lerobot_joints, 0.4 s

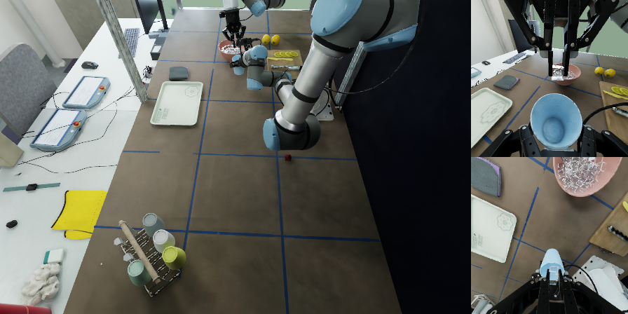R joints 48 -60 113 -92 139 128, 425 -155 272, -15 35 -92, -91 -42 -2, 21. L joints -22 -132 -89 -144 -91 -17, 409 -109 185, 31 -70 -65, -91 -41 0, 74. Camera 381 1110 1013, 2 -57 -82, -100 -3 -1
{"right_j1.pos": 47.9, "right_j2.pos": -60.1, "right_j3.pos": 112.7, "right_j4.pos": -91.9, "right_j5.pos": 138.7, "right_j6.pos": 127.9, "right_grip.pos": 24, "left_j1.pos": -21.7, "left_j2.pos": -131.9, "left_j3.pos": -88.6, "left_j4.pos": -143.7, "left_j5.pos": -91.3, "left_j6.pos": -16.9, "left_grip.pos": 84}

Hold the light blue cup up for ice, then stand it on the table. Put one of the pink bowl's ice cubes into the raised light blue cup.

{"right_j1.pos": 47.9, "right_j2.pos": -58.7, "right_j3.pos": 111.7, "right_j4.pos": -91.0, "right_j5.pos": 140.8, "right_j6.pos": 130.4, "right_grip.pos": 0, "left_j1.pos": -21.7, "left_j2.pos": -131.9, "left_j3.pos": -88.6, "left_j4.pos": -143.7, "left_j5.pos": -91.3, "left_j6.pos": -16.9, "left_grip.pos": 38}
